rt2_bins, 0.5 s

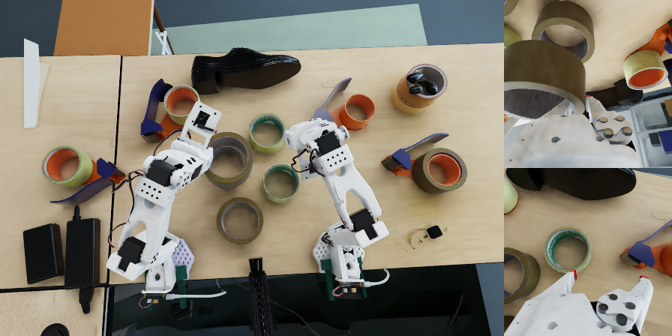R 237 -100 133, 49 14 -86, 27 -96 -1, 67. L 200 93 160, 51 -27 -82, 49 87 2, 8. Camera 6 14 696, 26 -3 -96, -5 -100 2

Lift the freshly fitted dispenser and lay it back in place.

0 144 102 114 130 139 82 105 131 138 138 121 123 146 255
